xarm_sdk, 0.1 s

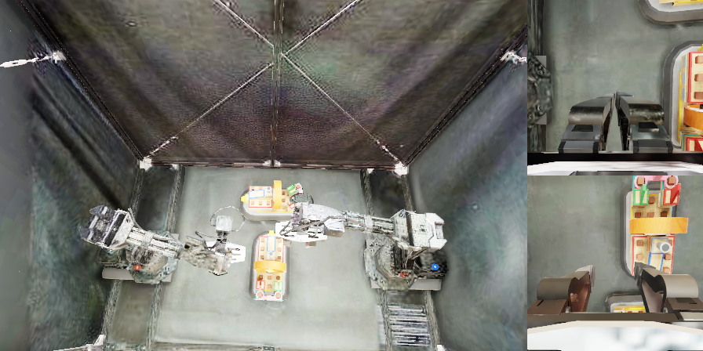R 5 -83 278, -14 -1 -99, 3 100 -2, 45. L -2 171 232, 40 12 -91, -1 -99 -13, 0. Camera -219 19 1228, 44 2 -90, 3 -100 0
right.set_servo_cartesian([5.2, -82.5, 278.2, -179.0, -8.0, 177.9])
right.set_gripper_position(717)
left.set_servo_cartesian([-2.5, 170.5, 232.1, -171.9, -23.0, -3.6])
left.set_gripper_position(0)

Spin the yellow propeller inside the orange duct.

right.set_servo_cartesian([1.0, -121.3, 283.8, -179.7, -6.6, 178.0])
right.set_gripper_position(724)
left.set_servo_cartesian([-14.6, 135.3, 235.0, -173.4, -28.0, -3.4])
